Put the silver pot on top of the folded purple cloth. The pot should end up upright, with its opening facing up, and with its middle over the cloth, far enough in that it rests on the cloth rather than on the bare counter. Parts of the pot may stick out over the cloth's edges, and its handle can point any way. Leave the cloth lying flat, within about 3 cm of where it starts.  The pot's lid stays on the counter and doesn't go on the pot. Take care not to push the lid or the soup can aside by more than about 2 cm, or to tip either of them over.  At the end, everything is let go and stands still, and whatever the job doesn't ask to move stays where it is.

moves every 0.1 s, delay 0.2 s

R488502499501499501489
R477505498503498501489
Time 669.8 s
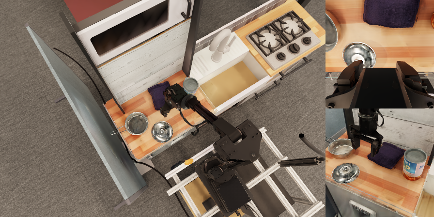C573 R509699304498599489413493452049

R468509496503497501493
R465515495502497501500
R468516495501498501500
R480512496
R486511497500498499500
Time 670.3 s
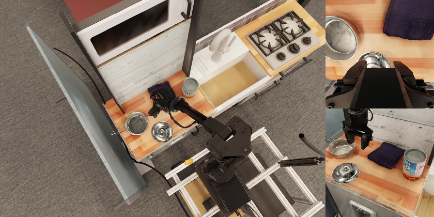C573 R495701302495600494414492449038

R485511498501499500500
R485512499
R489511499
R491510499501500500500
R493508500
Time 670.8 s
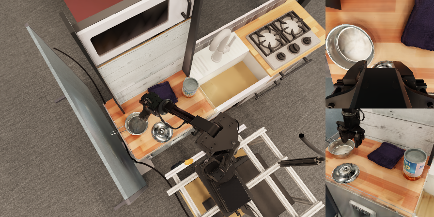C573 R487705301494600495416492447038

R494507500
R495508500
R495508500
R495508500500499499500
R497506501
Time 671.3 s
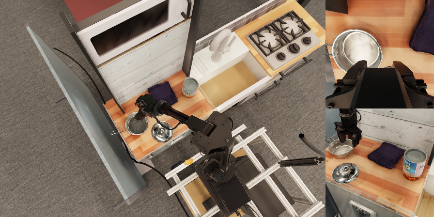C573 R484707300494600495416492447038

R500505502
R501504502
R501504502
R501504502
R502504502
R502502501
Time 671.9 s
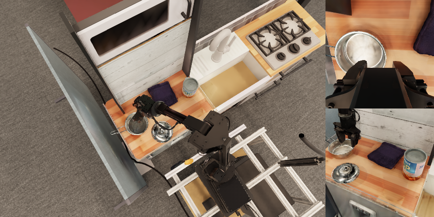C573 R482707300494600495416492446038

hold
hold
R502508501
R502514501501501500500
R502517500
R502519498
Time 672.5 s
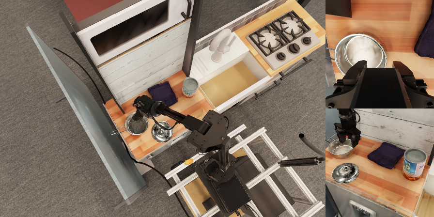C573 R481710301492600497416492446038

R502517499
R502513499
R502507498499500499462
R502503499499500499462
R502501499500500500477
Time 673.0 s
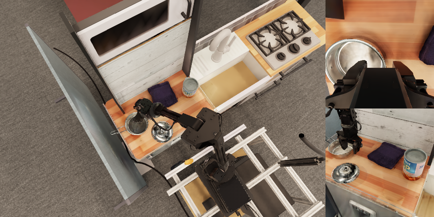C573 R482716301493600497416492447023

R501500499500500500493
R501500499500499500493
R502500499500499499493
R500489500
R498478501
R499465502
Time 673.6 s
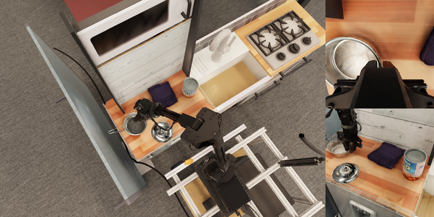C573 R482716301493600497416492447008

R497454504
R496466504502501503493
R497484503502500503493
R499494502
R498495501
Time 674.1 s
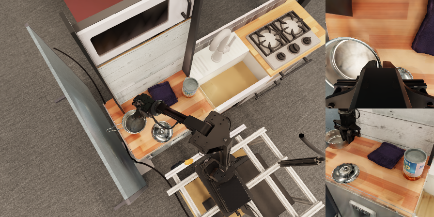C573 R482705301494600496416493447008

R499495501
R499494501
R499495501
R499497501
hold
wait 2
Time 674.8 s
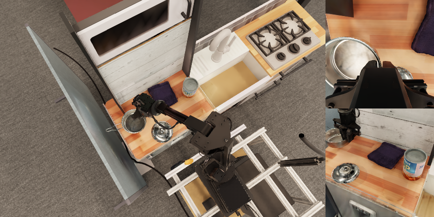C573 R482704301494600496416493446008

R504499515500499500493
R509500528500497500493
R509502524
R514506524499500499493
R516506529499497498493
R516506529
R521506529499499499493
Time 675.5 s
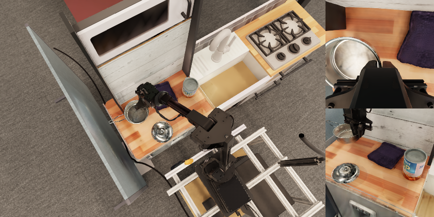C573 R485701313492600498419492442008

R525506530499497499493
R522506525499498499493
R526508524499499499493
R529510523498497498493
R528510521
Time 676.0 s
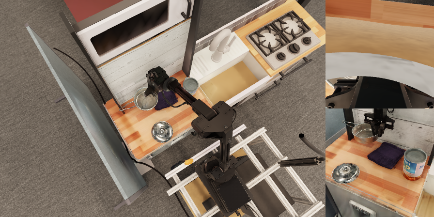C573 R494702326492600498423493437008

R528514517498499499493
R525516513499498499493
R522516511
R518514508499499499493
R511515504
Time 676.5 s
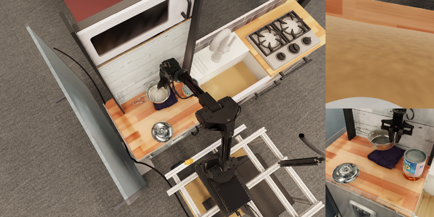C573 R506705334493600497425493434008

R507517502
R504518500
R503516499
R504515499
R504515499
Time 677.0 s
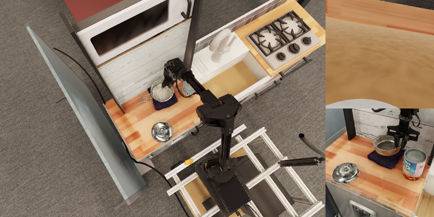C573 R508709336493600497425493434008

R504515499
R503513499
R503511499
R503508499
R502507499
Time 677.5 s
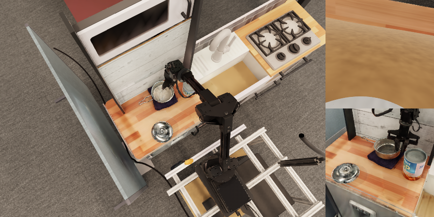C573 R509712336493600497425493434008

R502506499
R502506499
R502506499
R501503499
R501501500
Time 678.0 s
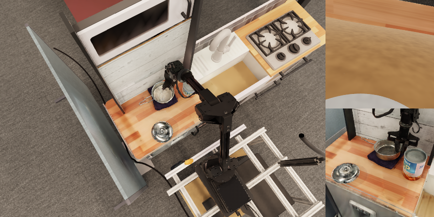C573 R509713336494600496425493434008

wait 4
R500500500500500500517
R500500500500500500517
R500501500500500500513
hold
hold
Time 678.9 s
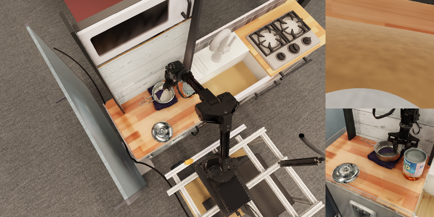C573 R509714336494600496425493434023

hold
hold
R500485500500500500514
R500470500500500500514
R502453496500500500508
R503437496
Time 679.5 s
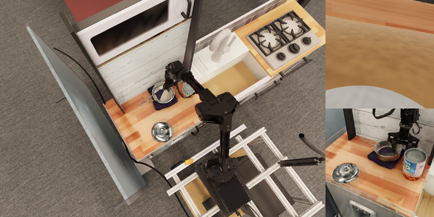C573 R510712334495600493426492434036

R501456498503500501500
R499481501503500501500
R499495500
R500498499
R500498499
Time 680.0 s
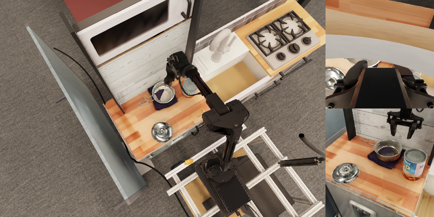C573 R511696334494600496426493433037

R500497499
hold
hold
hold
hold
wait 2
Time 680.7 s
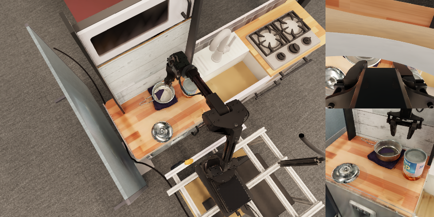C573 R511696334494600496426493433037

hold
hold
hold
hold
hold
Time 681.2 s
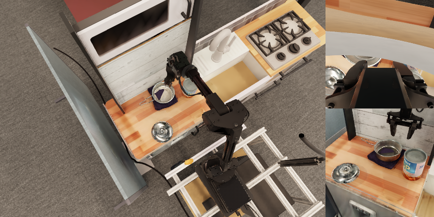C573 R511696334494600496426493433037

hold
hold
hold
hold
hold
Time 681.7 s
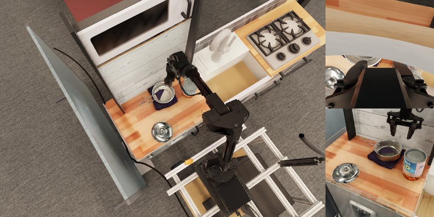C573 R511696334494600496426493433037

done
